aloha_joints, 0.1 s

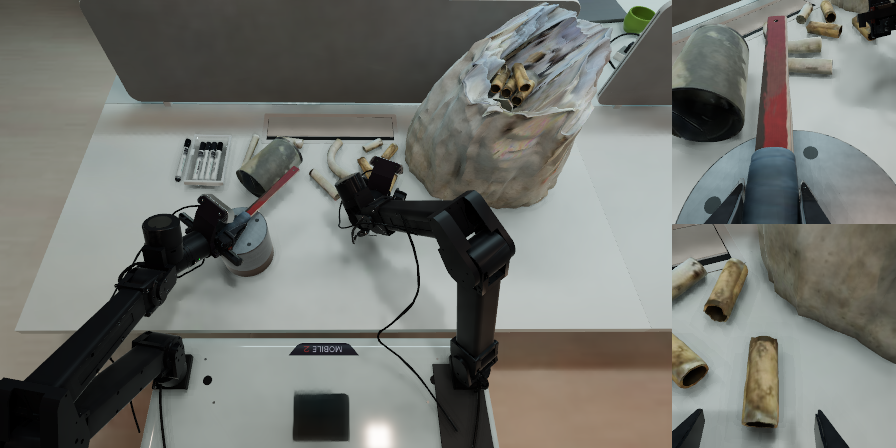R joints 36 110 62 -1 51 41, 430 -156 59, 77 -38 -51, -43 -90 3, 54. L joints -10 49 20 3 25 16, 281 183 133, 72 -55 -41, -62 -78 -4, 26. Camera -158 -18 879, 51 -1 -86, 0 -100 1
[-0.168, 0.852, 0.357, 0.048, 0.433, 0.276, 0.29, 0.637, 1.917, 1.078, -0.019, 0.883, 0.720, 0.61]

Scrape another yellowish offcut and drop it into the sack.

[-0.177, 0.851, 0.346, 0.014, 0.442, 0.273, 0.00, 0.600, 1.980, 1.063, 0.111, 0.836, 0.658, 0.50]
